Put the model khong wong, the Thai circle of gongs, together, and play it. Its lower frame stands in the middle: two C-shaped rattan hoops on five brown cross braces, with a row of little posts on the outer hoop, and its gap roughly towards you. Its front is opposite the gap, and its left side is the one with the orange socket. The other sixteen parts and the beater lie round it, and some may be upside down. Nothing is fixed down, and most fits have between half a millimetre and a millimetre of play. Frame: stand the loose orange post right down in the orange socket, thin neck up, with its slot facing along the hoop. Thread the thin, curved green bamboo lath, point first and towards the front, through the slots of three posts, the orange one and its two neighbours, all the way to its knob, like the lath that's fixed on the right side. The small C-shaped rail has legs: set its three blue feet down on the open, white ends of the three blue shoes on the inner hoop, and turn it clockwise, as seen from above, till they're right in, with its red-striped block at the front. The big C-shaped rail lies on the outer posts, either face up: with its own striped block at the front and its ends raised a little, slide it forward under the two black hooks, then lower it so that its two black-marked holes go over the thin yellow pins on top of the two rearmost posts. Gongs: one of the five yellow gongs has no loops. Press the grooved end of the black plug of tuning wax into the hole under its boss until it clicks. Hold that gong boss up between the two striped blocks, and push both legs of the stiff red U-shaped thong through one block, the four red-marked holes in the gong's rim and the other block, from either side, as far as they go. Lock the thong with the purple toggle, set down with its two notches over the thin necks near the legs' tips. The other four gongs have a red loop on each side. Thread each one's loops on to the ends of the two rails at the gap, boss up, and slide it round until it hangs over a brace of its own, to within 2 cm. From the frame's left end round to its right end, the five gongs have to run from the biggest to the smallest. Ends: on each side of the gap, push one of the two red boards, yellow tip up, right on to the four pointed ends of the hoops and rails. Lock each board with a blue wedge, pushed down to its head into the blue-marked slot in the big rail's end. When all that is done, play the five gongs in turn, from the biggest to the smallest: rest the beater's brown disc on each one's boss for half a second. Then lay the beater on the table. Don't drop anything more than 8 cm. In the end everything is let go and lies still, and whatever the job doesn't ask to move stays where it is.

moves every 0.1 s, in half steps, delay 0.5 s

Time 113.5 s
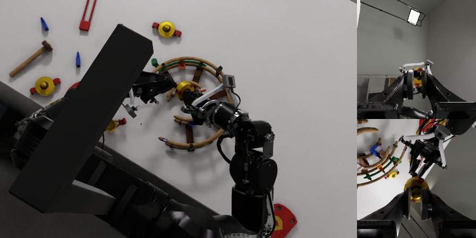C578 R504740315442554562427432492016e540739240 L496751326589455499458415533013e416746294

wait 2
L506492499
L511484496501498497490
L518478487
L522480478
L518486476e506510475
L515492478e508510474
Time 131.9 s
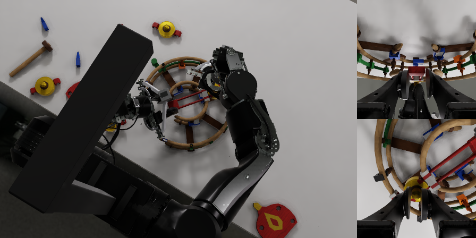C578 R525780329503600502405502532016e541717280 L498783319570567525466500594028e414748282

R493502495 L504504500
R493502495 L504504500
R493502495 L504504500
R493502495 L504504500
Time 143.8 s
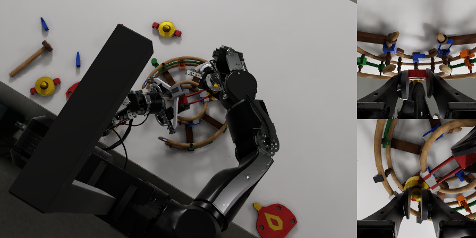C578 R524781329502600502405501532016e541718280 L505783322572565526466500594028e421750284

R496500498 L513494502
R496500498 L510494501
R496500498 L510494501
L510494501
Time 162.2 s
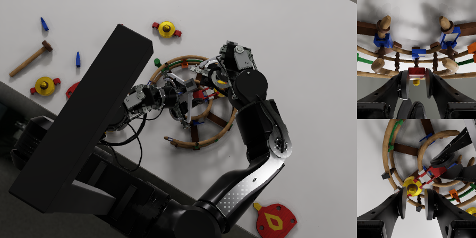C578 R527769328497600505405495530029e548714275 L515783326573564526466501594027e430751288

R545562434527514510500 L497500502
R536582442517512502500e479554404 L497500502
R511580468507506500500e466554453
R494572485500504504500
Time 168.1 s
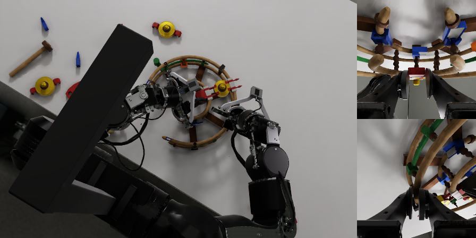C578 R537785314487588545411470533009e551731240 L517783326573563526466500594028e432752288

R472506488496492509492 L505498501
R472506488495494507492 L505496501
R472506488495494507492 L505496501
R471506489495494507492 L505496501
R472506488495494507492 L505498501
R471506489495494507492 L505496501
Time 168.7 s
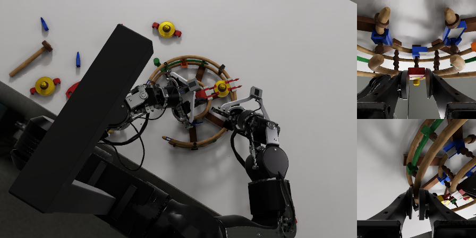C578 R537785314487588545410470533009e551731240 L517783326573563526466500594028e432752288

R472506488495494507492 L505496501
R472506488495494507492 L503498501
R472506488495494507492 L499500498500500500490
R472506488495494507492 L499500498500500500514
R471506489495494507492 L500502500500500500509
R472506488495494507492 L499502498498500501506
R473506490497494506492 L498504497
R473506490497494506492 L498506497
R473506490497494506492 L497506495
R475506489497494506492 L493494495
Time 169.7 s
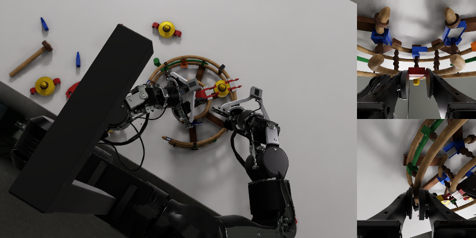C578 R537785314487588545411470533009e551731240 L517783326573563527466500594037e432752288

R476506491497494506492 L485484495
R491504496499496503492 L480464493
R504500502500500500492 L473454493
R504500502500500500518 L476436495504502500493
R501500502500498500518 L481424499507504496493
R506488503500498500513 L481410495516510488500
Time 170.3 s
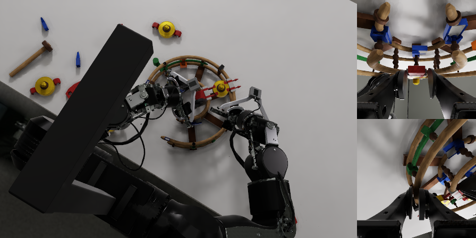C578 R536785314486588545411469533009e550731240 L517781326573563526466501594036e431751288

R527474507502500499500 L477402493524516481500
R544456500503500494534 L469414486533526476500
R555442491506502490534 L460428484538530473500
R571456468513508467520 L451452480540530474500
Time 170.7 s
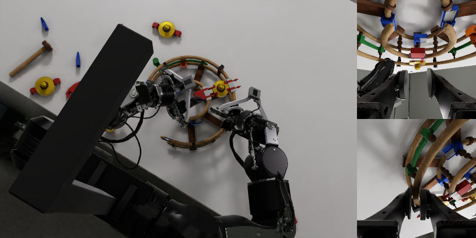C578 R533786313483589543410468531025e551731240 L513769324574562525468500595030e427751289

R582480445515514447500 L451464480542532473500
R575496422514508441500 L449480476541534471500
R566500411510502441500 L450484478543534470500
R568496410507498440500 L450496478542534473500e441454514
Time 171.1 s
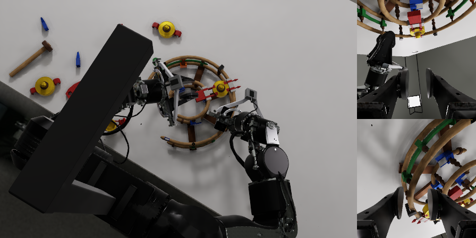C578 R533782310480589540410467528057e552729237 L509749321588541523482484597030e418747290

R569496411505492441500e497468416 L453498479542532473500e455458522
R569496411501486442500e495466420 L458504480538530478500
R565496409498484445500 L464504482532528479500
R566494411495476447500 L474504487525522483500
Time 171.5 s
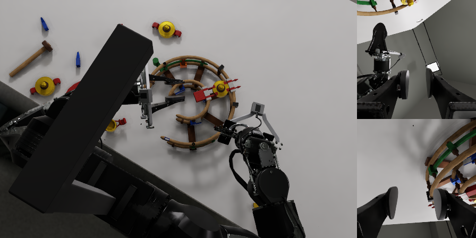C578 R545779299514585550405498530059e555725224 L501739316599509508497455589030e404740290

R567496408489472449500 L480504493521516488500
R569496409485468451500e505436449 L486504496514510492500
R569496411483464455500e504434456 L490504499509506495500
R568496410477462460500 L495504499
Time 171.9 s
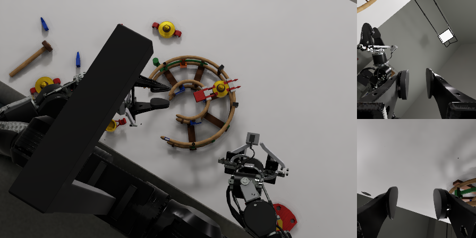C578 R555780283539574555408533521059e555718210 L493737311598488485503432573030e398735293

R567496412473458462500 L497504499
R568492418471454466500
R565494418468454473500
R567490421465454476500
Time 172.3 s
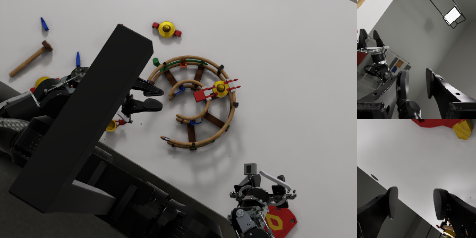C578 R564781266546567559419559497059e556707201 L491737310595483476503424565030e398734295

R569492423463456480500
R569492427460456484500
R568490430460456486500
R567490433457460490500
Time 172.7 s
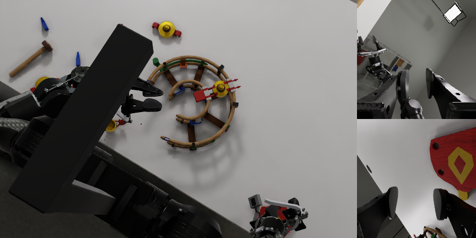C578 R573783249541570558437568463059e558696198 L490737310595482476503424565030e398734295

R569492436457462493500
R566494443458464495500
R567498445457468497500
R562500455462474499500
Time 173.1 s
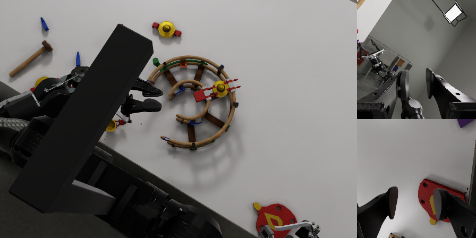C578 R582785232530583546457555428059e560688199 L490738310595483475503424565030e398734295

R557502467467480499500
R543508482476484498500
R539510491485488497500
R530508499492492498500
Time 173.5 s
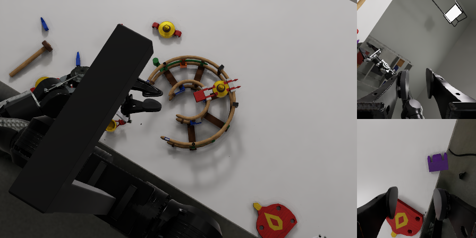C578 R589787214519596519477523405059e561686199 L490738310595483475503424565030e397734295

R525506506496496498500
R519498512
R517492513
R518488511
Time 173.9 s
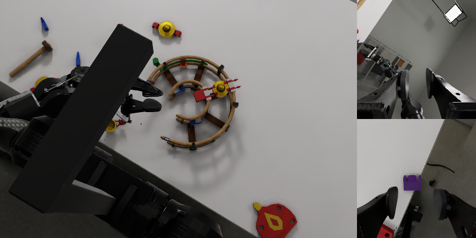C578 R596790205517599499488501401059e560690200 L490738310595483475503424565030e397734295

R518488511
R518488511
R516490507
R509494504
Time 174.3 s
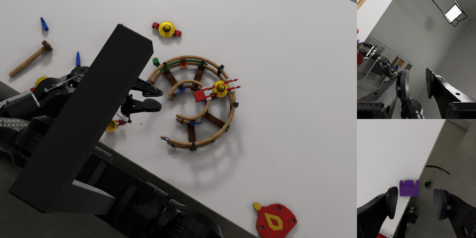C578 R597792205516599497489499401059e560694200 L490738310595483475503424565030e397734295

R505496501
R504496500
R503496501
hold
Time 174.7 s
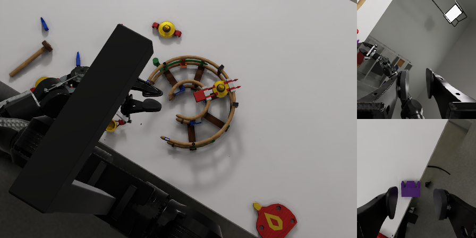C578 R597792206517599497489499401060e560694200 L490738310595483475503424565030e397734295

hold
hold
hold
R491508505500502500500
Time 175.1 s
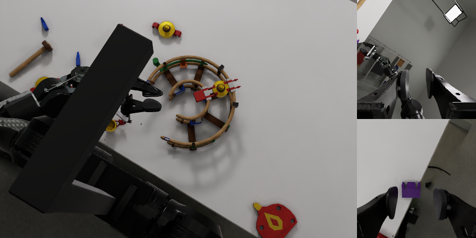C578 R598791206517599497489499401060e560693200 L490738310595483475503424565030e397734295

R481514511
R475526517501504502500
R470540520502506503500
R477540516504504502500
R485534511
R495526503
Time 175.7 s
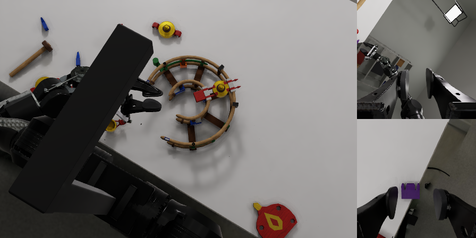C578 R599791206519598496489498401060e560694200 L490738310595483475503424565030e397734295

R496522500
R495516503
R495508503
R495504503498500501460
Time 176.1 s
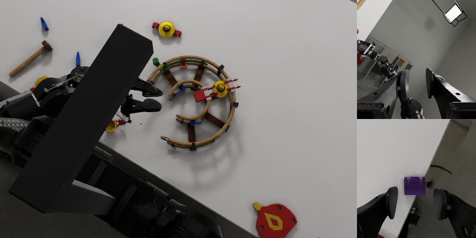C578 R595797208517598497487499401060e559698201 L490738310595483475503424565030e397734295

R494506501498500501460
R495506503501500502460
R495506503501500502464
R493506504501500502464
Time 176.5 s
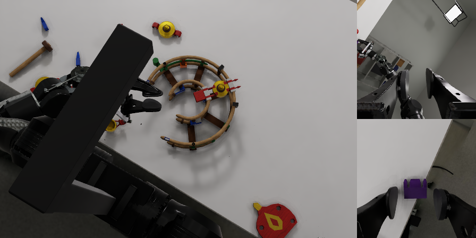C578 R595799208518598497486500401060e559701201 L490738310595483475503424565030e397734295

R493506504501500502464
R493506504
R495504503
R495504503
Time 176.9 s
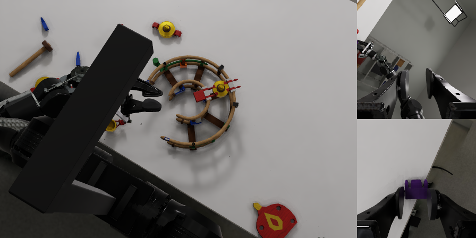C578 R595799208519598497486499401037e559701201 L490738310595483475503424565030e398734295

R495504503
R495504503
R495504503
R495504503
R497504502
R496504500
R495504503
R495504503
R495504503
R495504503
R498490501 L511496498
R502474499 L522492494
R502444499 L526492494
R508418493 L527492491
R506390494498504504490 L518494494
R496374505502506511490 L507494496
R485372525509508520490 L503496498
R475378536513510527490 L503496498
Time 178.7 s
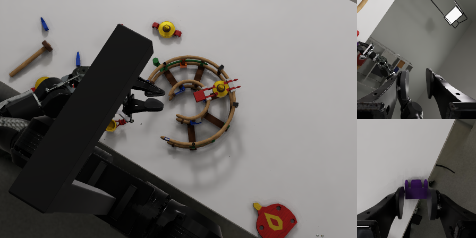C578 R593797211516599500487502401037e560696201 L493738310596484476504424564030e399735295

R467394547519512533490 L503496498
R462408554520514535490 L503496498
R459422561521516536490 L502498499
R454430564521516541490
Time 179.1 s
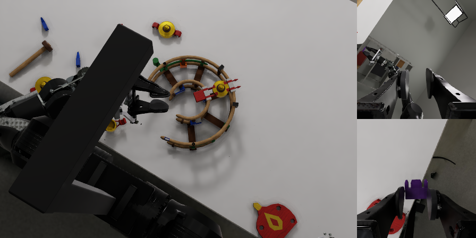C578 R589777214505600503481504402037e561679201 L495737309596484476503424564030e400736295

R452438565524516541490
R452446568525518543490
R450452566523520544490
R446458571526520545490
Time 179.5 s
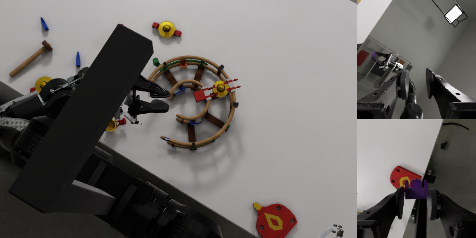C578 R578761225477595519468511406037e560666202 L495737309596484476503424564030e400736295

R440464572527518547490
R438466573525518548490
R438466573527518549490
R436468572529516550490
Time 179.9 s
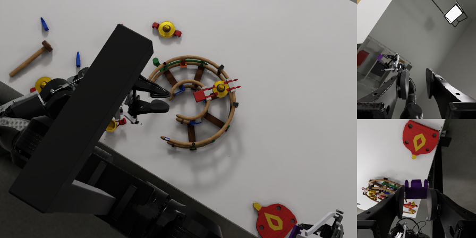C578 R565750239452578539452514414037e560666202 L495737309596483476503424564030e400736295

R435472571528518551490
R434476569526518552490
R433480567526516552490
R433482567526518552490
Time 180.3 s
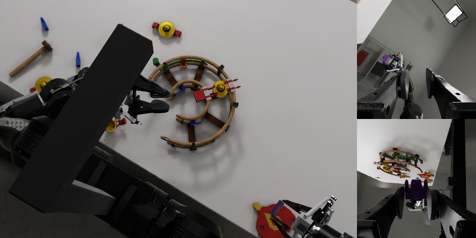C578 R553744254437550560436510424037e561673201 L495737309596483476503424564030e401736295

R432482570526518552490
R434482569526518552490
R433484567527518554490
R433484567529516553490
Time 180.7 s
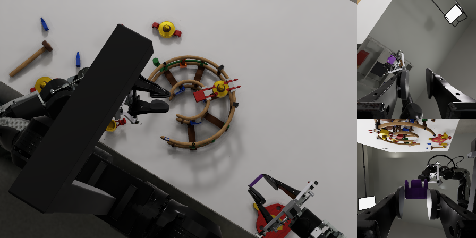C578 R540739269435513575424499435037e561687201 L495737309596483476503424564030e401736295

R433488567527516554490
R435490571527518554490
R442492564524518549490
R447494556523514544490
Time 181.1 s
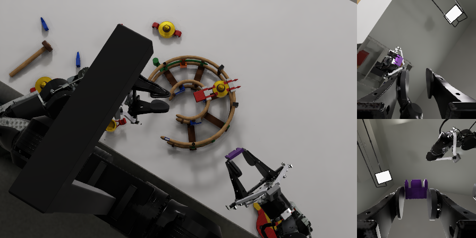C578 R528735283448476582419484444037e557707203 L495737309596483476503424564030e401736295

R461494544518512536490
R467498538513510527490
R481498523510506517490
R490500515506504510490
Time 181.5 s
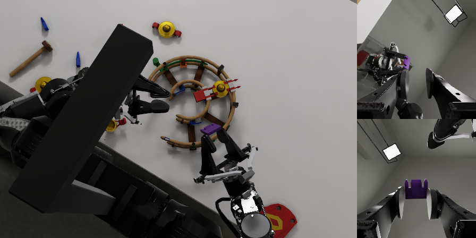C578 R515733297471447580421465449037e545728210 L495737309596483476503424564030e401736295

R499500505
hold
R503502498
R503502498
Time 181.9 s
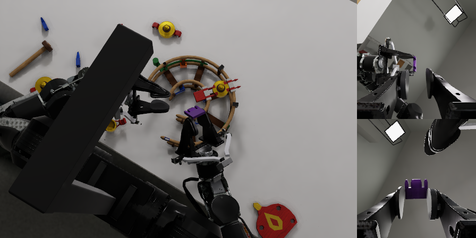C578 R508732304489435575426455450037e534740217 L495737309596483476503424564030e401736295

R503502498
R503502498
R503502498
hold
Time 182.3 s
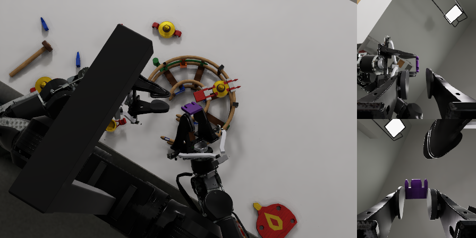C578 R508732305491433574426454450037e532742219 L495737309596483476503424564030e401737296

L509498499
L519494496501502502500
L537488492
L550484490503504501500
L550484487
L546486487
L532490491
L519492493
L508496498
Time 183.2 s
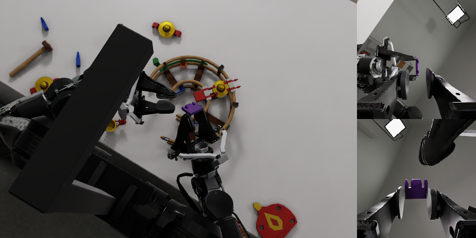C578 R508732305491433574426454450037e532742219 L501736308596486474506424564030e405739297

hold
L502500499500500500471
L501502502500498500471
L500500500500500500485
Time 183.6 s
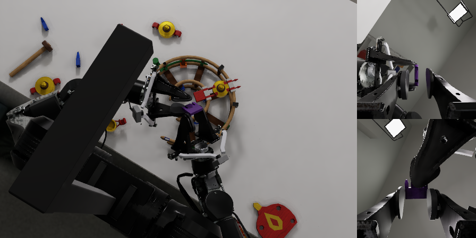C578 R508732305491433574426454450037e532742219 L508734306595485474506423564030e410742298

L501500502500500500494
L501500502500498500494
L500500500500498500494
hold
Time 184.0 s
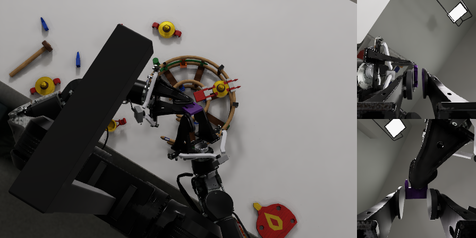C578 R508732305491433574426454450037e532742219 L508734306595485473506423564007e411742298

hold
hold
hold
R500500500500500500524
R500500500500500500524
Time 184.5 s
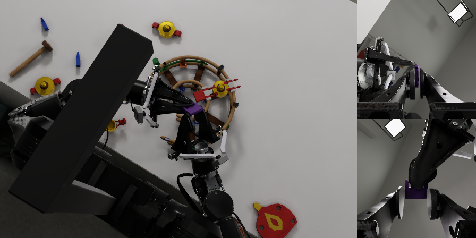C578 R508732305491433574426454450037e532742219 L508734305595485473506423564007e411742298

R498500501500500500520
hold
hold
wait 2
R503510489
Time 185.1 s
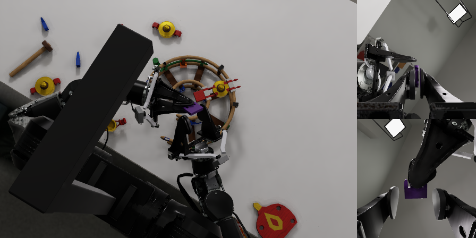C578 R508732305491433574426454450060e532742219 L508734306596485474506423564007e411742297

R504520479
R505534465
R504548451496498498500
R492548447488498484469
R479538448485498470469
R470524445483496452482
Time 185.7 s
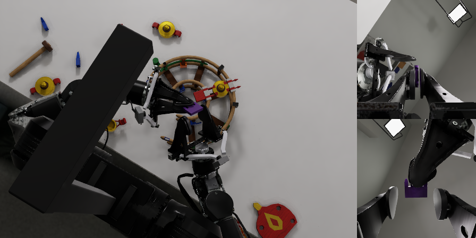C578 R509733304492432573426455450060e532741218 L508734306596485474506423564007e411742297

R464518447483496438500e529450434
R474508448487492431500e539440440
R485504451489490430500
R499494459495488424500
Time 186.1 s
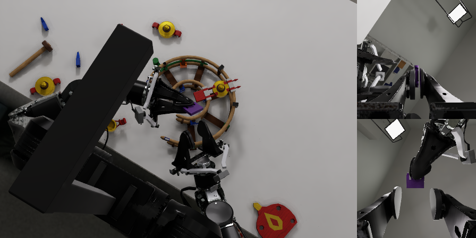C578 R507741295484437576421462451032e534738213 L508734306596485474506423564007e411742297

R506486466501486423500
R520478479507486424500
R528472488509486425500
R537464499515486426500
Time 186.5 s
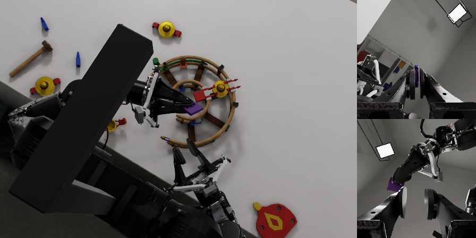C578 R500744285455459579414497449030e541728203 L508734306596485474506423564007e411742297

R541456511519486429500
R545452522520488431500
R546450527520488431500
R549448536521488432500
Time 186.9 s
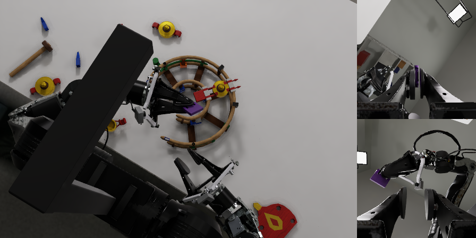C578 R503742280433489573429541442030e551713199 L508734306596485474506423564007e411742297

R549448543519488433500
R534458554508486454500
R516468560494482474500
R493472551493480500500
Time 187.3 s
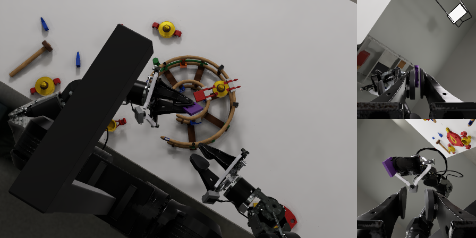C578 R511735284428515567463574444030e559700201 L508734306596485474506423564007e411742297

R479472540495482515500
R479488519492488514500
R485490514496492509500e513492530
R491494505499496505500e511482515
